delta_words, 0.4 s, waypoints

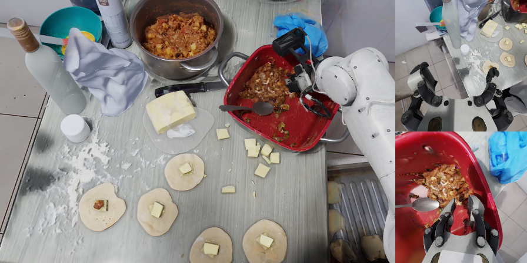R 248 751 469, -21 84 50, 85 -11 52, 28. L -410 555 215, 39 58 71, 86 3 -50, 120. Camera 815, 0 92 39, 100 0 0

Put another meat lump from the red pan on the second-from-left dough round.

R down 24 near 2 tipnear 1 cw 2 close 5
